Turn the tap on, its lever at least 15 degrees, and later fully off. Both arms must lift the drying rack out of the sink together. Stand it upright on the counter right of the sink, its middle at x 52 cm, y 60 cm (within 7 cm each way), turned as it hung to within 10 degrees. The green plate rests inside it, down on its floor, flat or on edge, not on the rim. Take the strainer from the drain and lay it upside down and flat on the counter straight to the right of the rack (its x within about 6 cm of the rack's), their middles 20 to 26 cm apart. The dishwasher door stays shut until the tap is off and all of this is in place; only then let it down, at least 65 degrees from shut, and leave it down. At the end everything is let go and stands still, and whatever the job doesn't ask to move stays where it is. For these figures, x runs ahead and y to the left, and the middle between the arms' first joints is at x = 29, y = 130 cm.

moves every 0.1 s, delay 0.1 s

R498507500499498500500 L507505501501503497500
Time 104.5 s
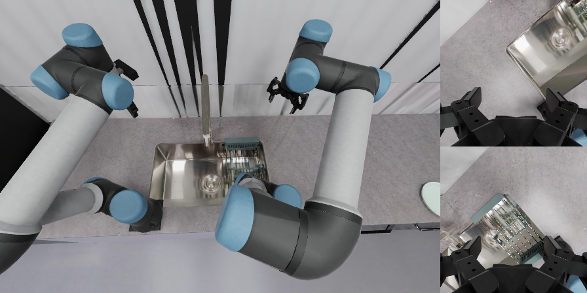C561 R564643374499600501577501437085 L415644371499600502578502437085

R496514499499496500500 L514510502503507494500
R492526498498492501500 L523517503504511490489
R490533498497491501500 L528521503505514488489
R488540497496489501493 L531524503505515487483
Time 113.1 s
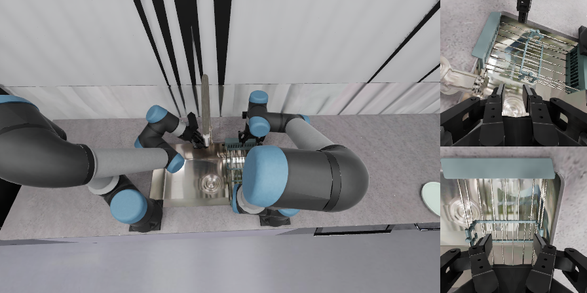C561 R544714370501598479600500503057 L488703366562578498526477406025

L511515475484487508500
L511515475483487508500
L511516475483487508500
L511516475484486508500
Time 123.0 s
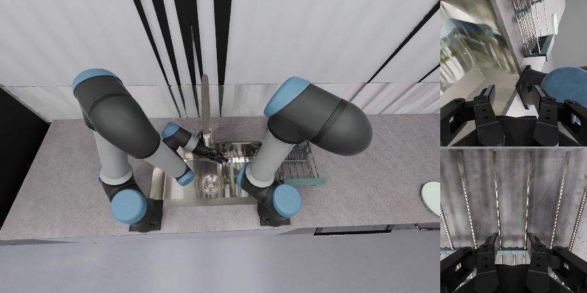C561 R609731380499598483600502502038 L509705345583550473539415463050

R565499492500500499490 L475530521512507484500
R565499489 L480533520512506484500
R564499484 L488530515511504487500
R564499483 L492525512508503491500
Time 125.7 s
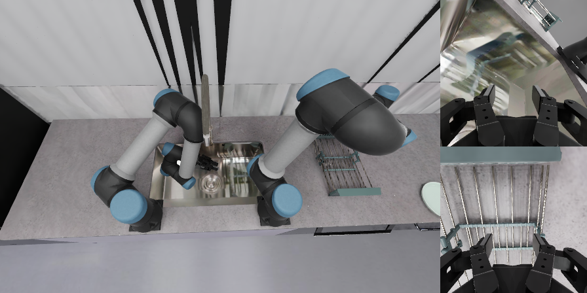C561 R674706368503598480600497499053 L502749355592534479505440420050

R552499467502509492495 L505545496516506505500
R552502466501509491491 L503538497516507505500
R552502466502508492495 L501533498515508504500
R552502465501508492492 L499527498515509505500
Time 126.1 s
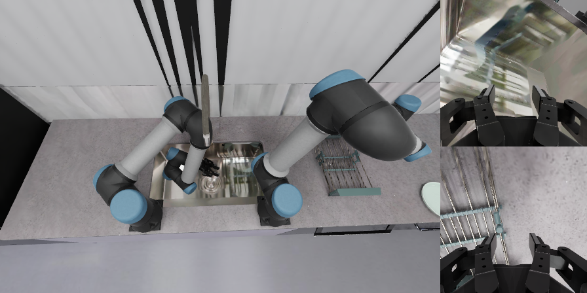C561 R693705356511598482598487488043 L503764355588544480501457410050

R552502465502508492500 L499525498514510505500
R552503465501509492492 L497523496514510504500
R552502466502509492495 L496521495513511503500
R552503466502509492491 L495520493513512503500
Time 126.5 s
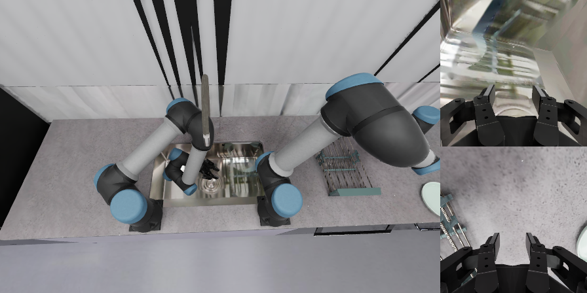C561 R712706344519597482595477477035 L502774354583552479492474404050

R552503466502508492495 L494519493512513504500
R552503465502508492492 L492518492511513503500
R552502465502508492500 L490517491511514503500
R551503466502509492492 L489515490510514503500
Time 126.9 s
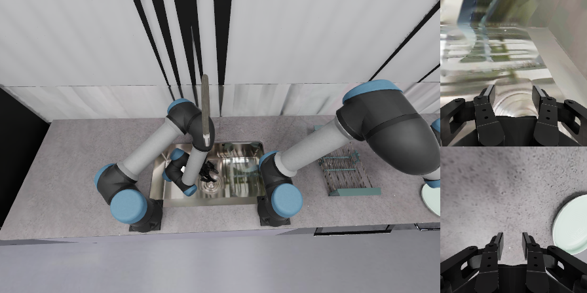C561 R731707331527595482589469467025 L500781352576559475477489403050

R551503467501509492495 L488515490510514503500
R541503473501507494494 L491511492508512502500
R531502479501505495500 L493509494506510501500
R515502489501503498500 L496504496503505501500
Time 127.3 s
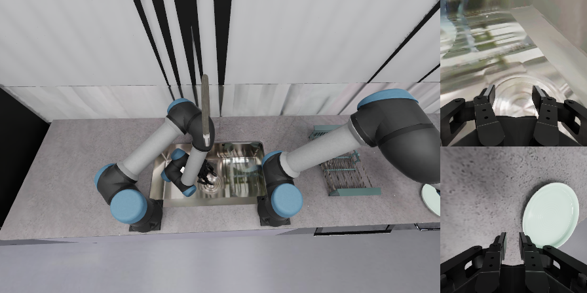C561 R747707321533592481582462458019 L497786349571564470463498407050

R506501496 L498501498
hold
hold
L500499499
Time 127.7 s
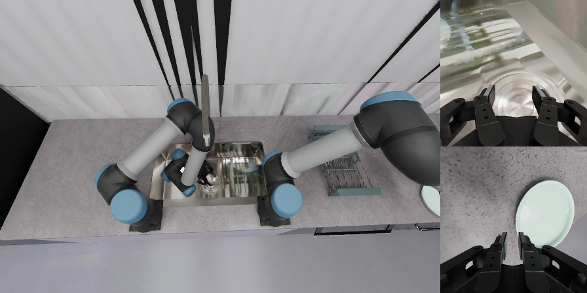C561 R751708319534592481581461456017 L495787348569566469459500409050

L500499499
L501499499
hold
R506512496 L498501498500502501500
R511523492 L495504497501503502500
R519540487 L494506496501504503500
R522548485 L494507496502504503500
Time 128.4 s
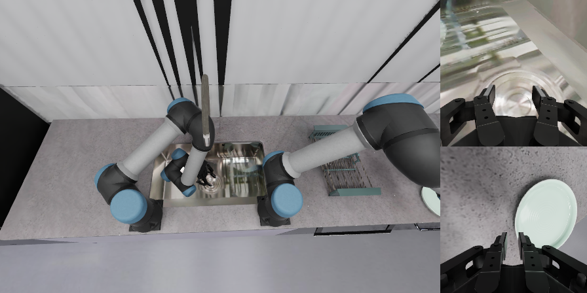C561 R754713317534592481581461456017 L495788347567567468456500410050

R520547487 L495507496501504502500
R515538490 L496508497501503502500
R510525494 L498507498
R507518495 L499508499
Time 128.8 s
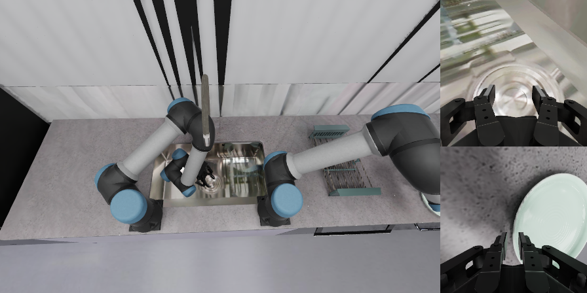C561 R760729313534592481581461456017 L493790346563569466453500412050

R504508497 L500506500
R502504498 L500504500
hold
hold
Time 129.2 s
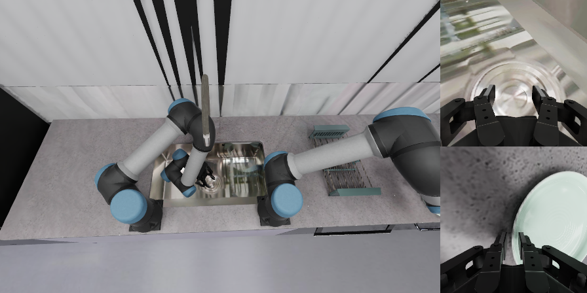C561 R762732312534592481581461456017 L493791346563570466452500412050

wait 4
R500500500500500500483 L500500500500500500460
R500500500500500500483 L500500500500500500460
R500500500500500500485 L500500500500500500460
R499500500500500500493 L500500500500500500467
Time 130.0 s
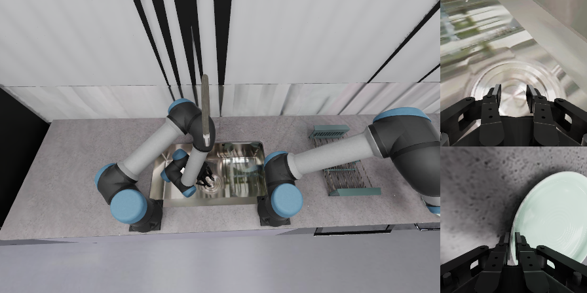C561 R762732312534592481581461456007 L493792346563570466452500412033

R496488501498500497493 L501492500499498498467
R494475503496501494493 L501485500498497496467
R477467512497507494493 L505482502497494496490
R462469521498512497494 L508484505497493497490
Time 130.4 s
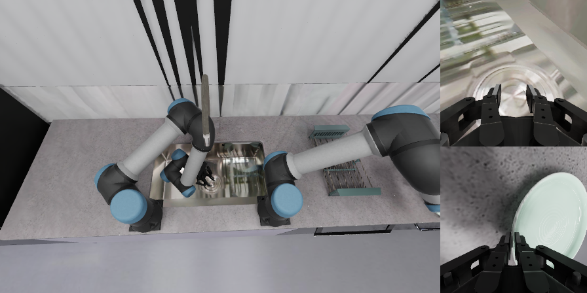C561 R760727313538590478578456456006 L493789346566567466455500411033

R451470527500515499494 L513486508496491499490
R451471528500515500494 L515487509495490499490
R450471528500516500494 L517485510492486498490
R449471528500516499494 L517484511489484497490
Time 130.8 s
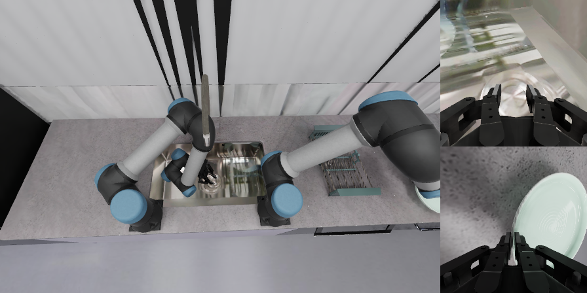C561 R744717321534589471568455443006 L497784349571564471466495406033

R449471528500516499494 L515481510487483496490
R449472528500516499494 L512480509486484496490
R448474528500516499494 L509476508485484495490
R447476528500516498494 L507474508484485495490
